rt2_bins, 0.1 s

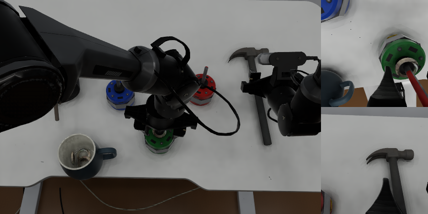R 414 -263 73, 84 4 -54, 4 -100 0, 54. L 254 -9 79, -1 0 -100, -16 -99 0, 54. Camera 4 -7 685, 45 0 -89, 1 -100 1

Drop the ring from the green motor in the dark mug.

0 128 128 128 128 128 128 113 128 128 128 128 128 128 118
